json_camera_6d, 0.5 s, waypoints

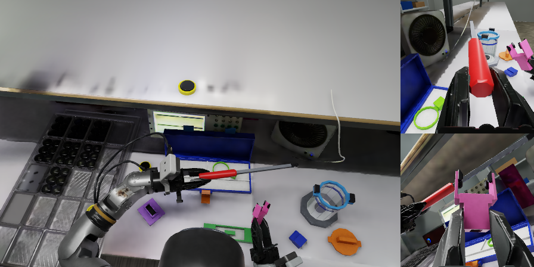R 145 220 696, -15 -97 17, 77 0 64, 22. L 14 108 701, 99 -9 13, 15 81 -57, 18. Camera 820, 1 -58 -82
{"right": {"position": [0.145, 0.220, 0.696], "rotation": [0.619, -0.227, -0.752, 0.772, -0.004, 0.636], "gripper": 0.022}, "left": {"position": [0.014, 0.108, 0.701], "rotation": [0.048, -0.584, -0.810, 0.151, 0.806, -0.572], "gripper": 0.018}}

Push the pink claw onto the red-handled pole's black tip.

{"right": {"position": [0.247, 0.168, 0.670], "rotation": [0.759, 0.212, -0.616, 0.515, 0.383, 0.766], "gripper": 0.000}, "left": {"position": [0.014, 0.106, 0.700], "rotation": [0.050, -0.580, -0.813, 0.151, 0.809, -0.568], "gripper": 0.000}}
